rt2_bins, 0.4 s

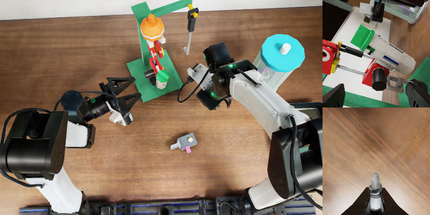R 334 -151 101, 19 8 -98, 67 -74 7, 12. L 350 80 163, 45 -89 0, -34 -17 -92, 65. Camera -1 5 890, 36 0 -93, -4 -100 -1

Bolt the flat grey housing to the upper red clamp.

0 124 134 141 156 114 80 255 117 128 132 105 180 133 77
